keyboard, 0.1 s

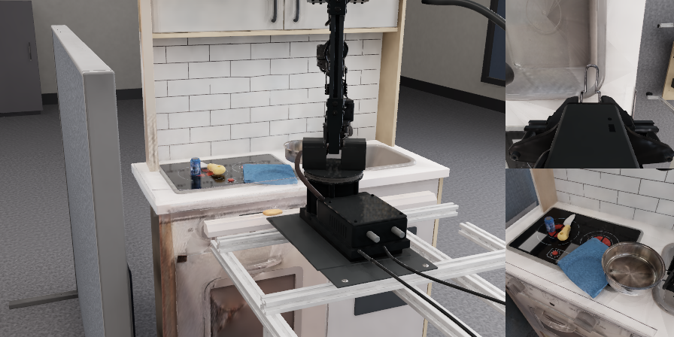R 176 326 1206, -1 100 0, 33 0 -94, 22. Camera 454, 0 30 95, 100 0 0

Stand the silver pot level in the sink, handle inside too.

> d17 f3 w9 x13
